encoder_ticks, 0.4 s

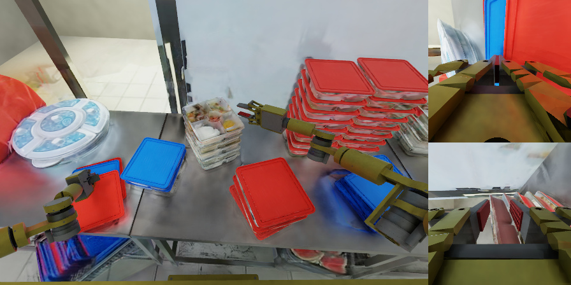R joints -54 80 -141 42 -31 26 -29, 759 -126 228, 63 75 -21, -14 -15 -98, 35. L joints -89 -51 142 -103 29 66 -5, 541 527 43, 68 29 -67, -61 -27 -74, 0. Torso joints 359. Base. Head 0 49. Camera 64 0 810, 65 -1 -76, -1 -100 0
1439,2961,447,2531,1692,2347,1714,35,1039,1465,3663,879,2375,2800,1994,0,359,0,0,2048,2047,2608

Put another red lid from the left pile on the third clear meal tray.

1439,2961,447,2531,1692,2347,1714,36,1113,1520,3652,831,2502,2759,1938,27,359,0,0,2046,2048,2607
